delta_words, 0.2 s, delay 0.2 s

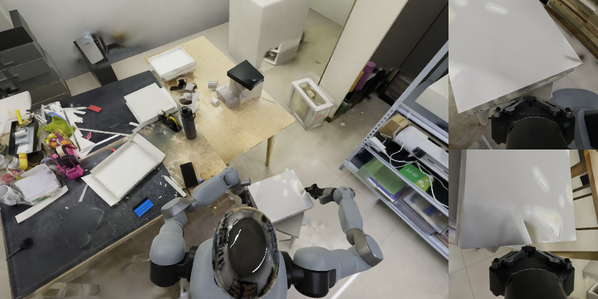R 497 1376 599, -42 76 49, -26 -62 74, 0. L 167 1375 486, 48 84 -24, -9 -23 -97, 0. Camera 1283, 0 84 55, 100 0 0

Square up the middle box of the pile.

R right 4 down 28 near 9 tipnear 1 L right 6 down 26 near 9 tipnear 1 ccw 5 tipleft 6
